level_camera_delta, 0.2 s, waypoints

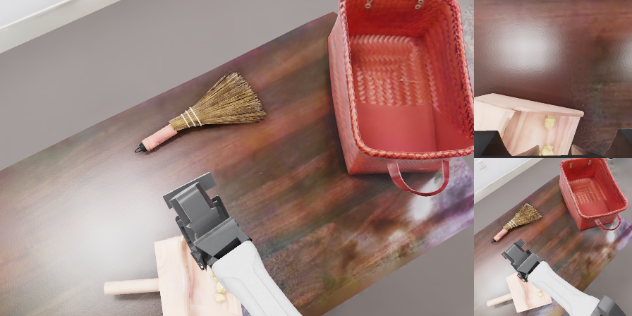R -42 937 147, -16 94 31, 88 -1 47, 39. Camera 1005, 0 94 33, 100 0 0

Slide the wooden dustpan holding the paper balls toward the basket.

R497476497498484504507
